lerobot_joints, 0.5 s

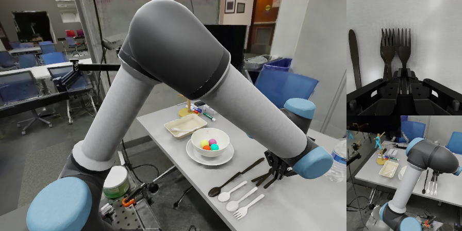R joints -204 -54 95 -133 -89 -24, 653 -137 41, 4 0 -100, 0 -100 0, 7. Camera 94 -324 575, 45 75 -49, 84 -54 -5
{"j1.pos": -203.7, "j2.pos": -54.0, "j3.pos": 95.4, "j4.pos": -133.3, "j5.pos": -89.1, "j6.pos": -23.5, "grip.pos": 9}

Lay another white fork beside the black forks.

{"j1.pos": -203.7, "j2.pos": -53.2, "j3.pos": 95.3, "j4.pos": -133.3, "j5.pos": -89.2, "j6.pos": -23.5, "grip.pos": 31}
